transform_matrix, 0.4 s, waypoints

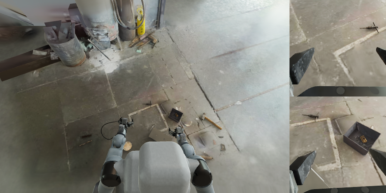R 323 -222 214, 74 14 -66, 19 -98 1, 94. L 409 216 221, 78 -11 -61, -14 -99 1, 101. Camera 60 58 1499, 41 -1 -91, -1 -100 0
right matrix: 0.643 0.190 0.742 0.323 0.132 -0.982 0.137 -0.222 0.754 0.010 -0.657 0.214; gripper: 0.094
left matrix: 0.606 -0.137 0.784 0.409 -0.079 -0.991 -0.112 0.216 0.792 0.006 -0.611 0.221; gripper: 0.101

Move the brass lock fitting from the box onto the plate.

right matrix: 0.722 0.263 0.640 0.364 0.215 -0.964 0.154 -0.246 0.657 0.027 -0.753 0.189; gripper: 0.071
